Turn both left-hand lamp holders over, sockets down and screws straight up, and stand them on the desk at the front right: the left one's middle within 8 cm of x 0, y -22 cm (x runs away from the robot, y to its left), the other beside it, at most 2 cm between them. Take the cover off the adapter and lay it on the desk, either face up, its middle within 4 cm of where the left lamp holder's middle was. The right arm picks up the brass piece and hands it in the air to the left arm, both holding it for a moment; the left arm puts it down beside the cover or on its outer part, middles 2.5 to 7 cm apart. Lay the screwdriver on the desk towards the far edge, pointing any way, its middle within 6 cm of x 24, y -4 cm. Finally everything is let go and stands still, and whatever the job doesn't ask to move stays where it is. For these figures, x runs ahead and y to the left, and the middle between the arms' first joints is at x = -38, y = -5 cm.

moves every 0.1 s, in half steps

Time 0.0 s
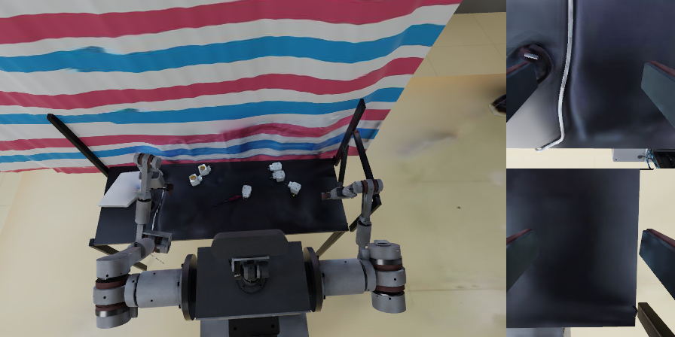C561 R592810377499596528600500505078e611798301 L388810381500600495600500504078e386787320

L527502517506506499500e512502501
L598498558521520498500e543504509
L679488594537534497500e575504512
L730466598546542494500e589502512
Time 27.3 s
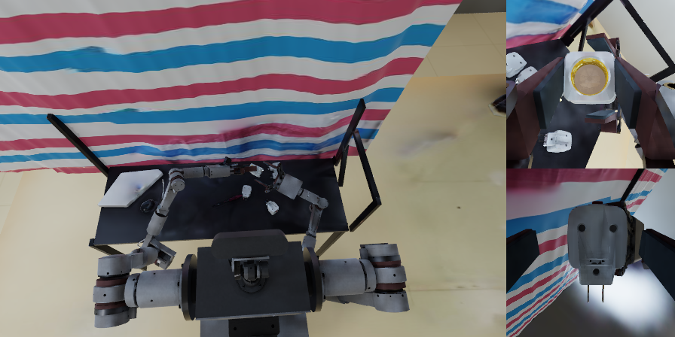C561 R500764391412470537453541422077e544793279 L498761392592530525539429441036e390793313

R490514497496500502500e496498492
R494508498e498500496
hold
hold
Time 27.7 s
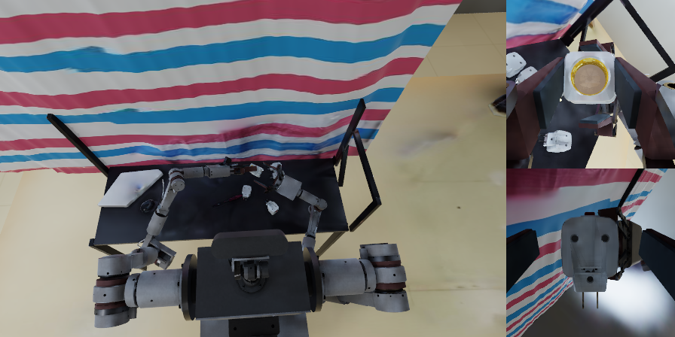C561 R500766391412470537453540421077e544793278 L498761392592530525539429441036e390793313

hold
hold
R500498500500500500460
R500500500500500500460
R500500500500500500460
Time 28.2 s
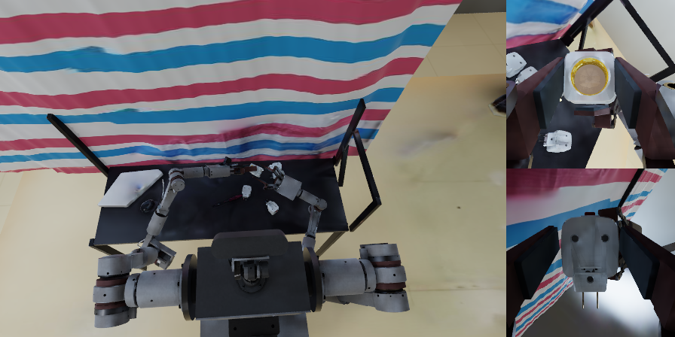C561 R500766391412470537453540421051e544793278 L498761392592530525539429441036e390793313

R500500500500500500460
R500500500500500500460
R500498500500500500460
R500500500500500500460
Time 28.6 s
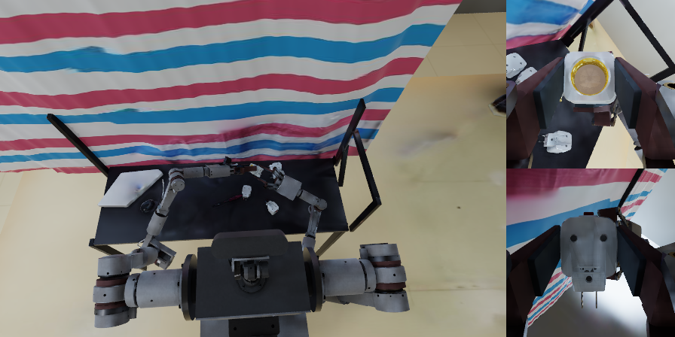C561 R500766391412470537453540421042e544793278 L498761392592530525539429441036e390793313

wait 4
L498500499500500500540
L497498500500500500540
L491498499500500500537
L485496497500500500518
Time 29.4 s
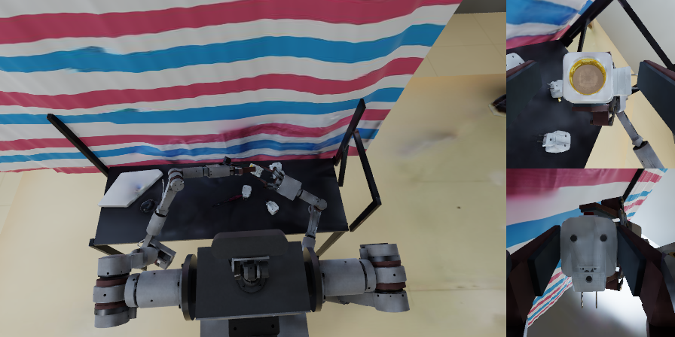C561 R500766391412470537453540421042e544793278 L497761392592529525538429441075e389793313

L484494496
L484496496
L485496497
L488496496
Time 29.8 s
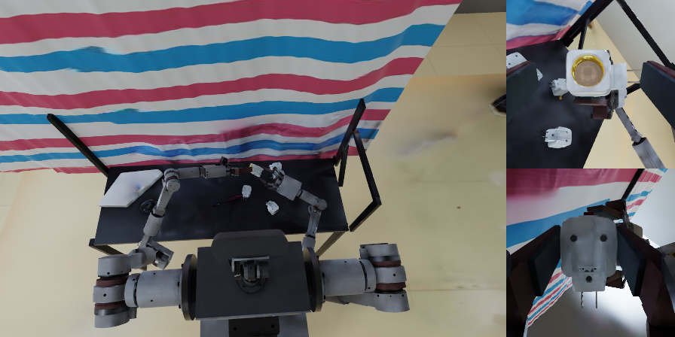C561 R500766391412470537453540421042e544793278 L494760391592529525538429441077e387792313

L490498497
L493498500
L485484497
L476468495
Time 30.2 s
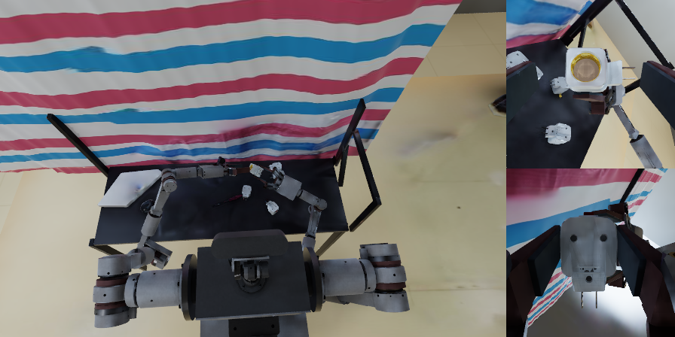C561 R500766391412470537453540421042e544793278 L491757390593529524538429441077e385792313

L484478498e473488510
L496494499e480494503
hold
hold
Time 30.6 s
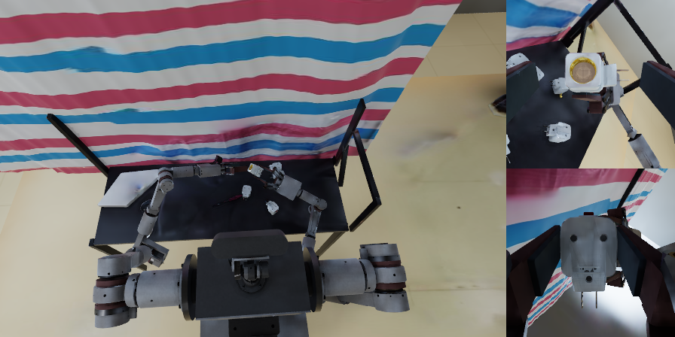C561 R500766391412470537453540421042e544793278 L489756390592529525538429441077e382791314

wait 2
R492498494502496497490e502502504
R470490481513490485490e509504511
R442486461528482471490e516508522
R423488440542474459490e526510533
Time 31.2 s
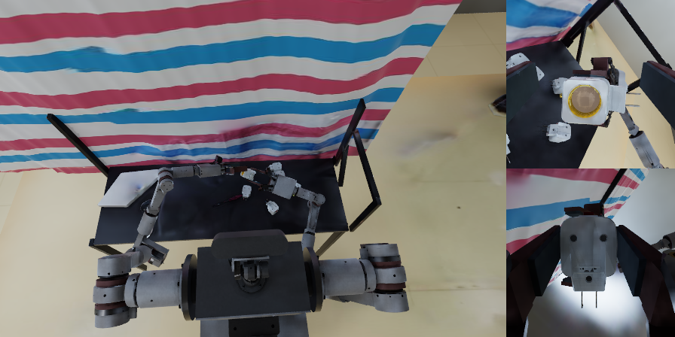C561 R490764384405480524469557424042e546794282 L489756390592529525539429441077e382791314

R414502424553468447490e533512543
R421522414560464440490e539512552
R436550410566462432490e542510557
R465572416571460428490e549508562
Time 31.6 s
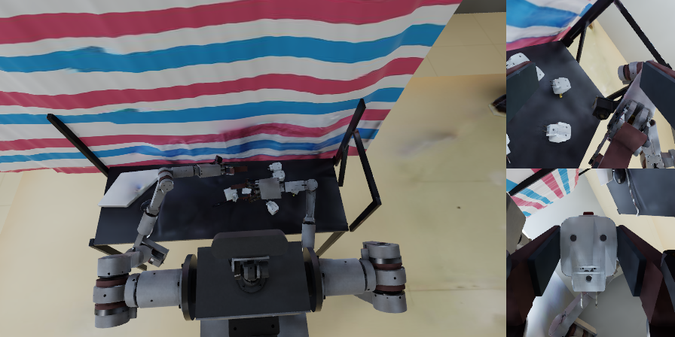C561 R474772364403524496524588460042e555797293 L489756390592529525539429441077e382791314

R497588429572458426490e554506568
R528600451572462424490e558502571
R556598474568464426490e558496571
R578586494562466427490e555492571
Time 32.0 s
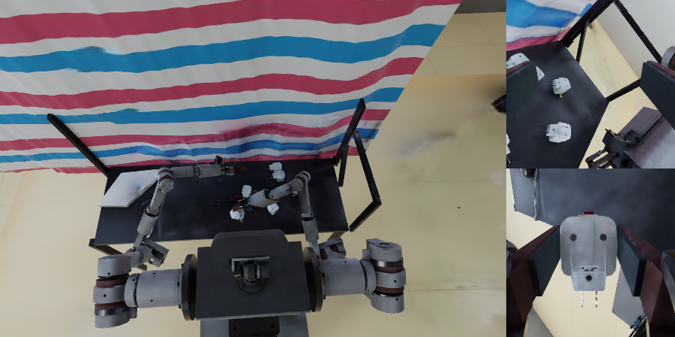C561 R482794355435576498574565518042e567797307 L489756390592529525539429441077e382791314

R592570509556470432490e553488567
R595552522550476440490e551486559
R589536527543482447490e545486550
R577522526533486457490e535486540
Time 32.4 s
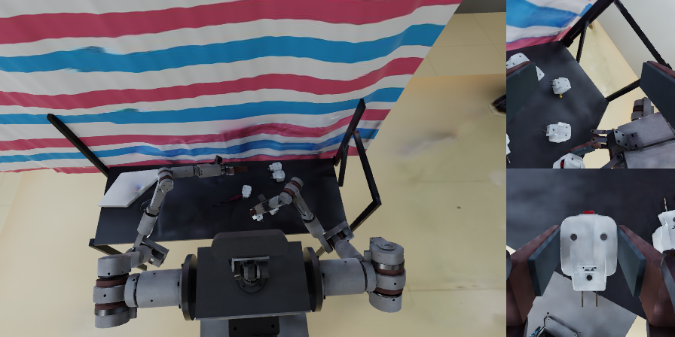C561 R502805359472593521587516547042e576794319 L489756390592529525539429441077e382791314

R558510519524490470490e528488530
R533504512513494482490e516492519
R511502505505498493490e504496508
hold
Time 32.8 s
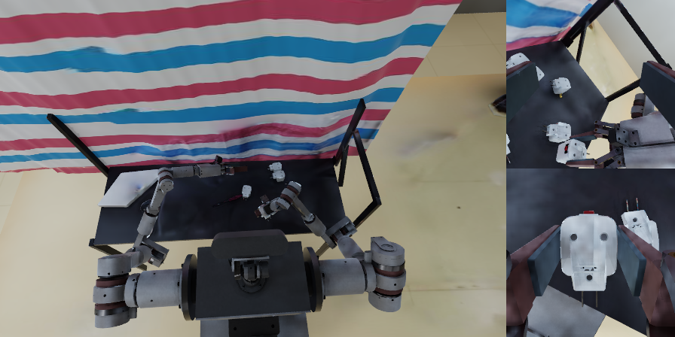C561 R508806361481594528586501551042e580793323 L489756390592529525539429441077e382791314

hold
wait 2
R502512501
R500524500
R501528498
